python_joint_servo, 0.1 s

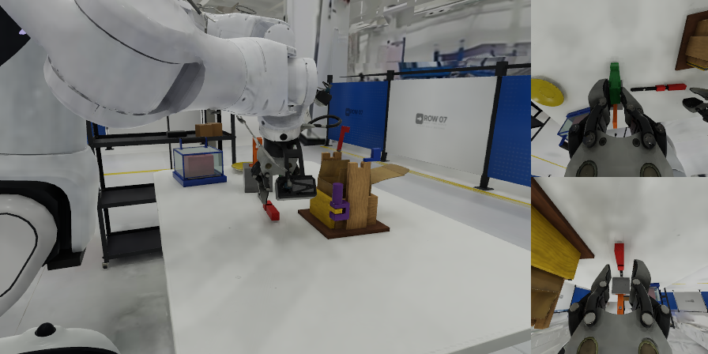R joints -46 -55 35 -90 136 36 -66, 413 -102 56, 7 37 -93, -98 19 0, 37. L joints 1 -72 7 -61 -7 28 -65, 546 106 142, 15 -9 -98, -23 -97 6, 15. Camera 161 -746 267, 33 91 -24, 94 -34 0
right.servo_j([-0.807, -0.967, 0.613, -1.571, 2.370, 0.635, -1.153])
right.gripper.move(0.037)
left.servo_j([0.023, -1.262, 0.122, -1.059, -0.128, 0.481, -1.137])
left.gripper.move(0.015)

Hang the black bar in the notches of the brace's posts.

right.servo_j([-0.805, -1.004, 0.598, -1.519, 2.318, 0.664, -1.113])
right.gripper.move(0.036)
left.servo_j([0.030, -1.267, 0.124, -1.051, -0.127, 0.478, -1.132])
left.gripper.move(0.000)
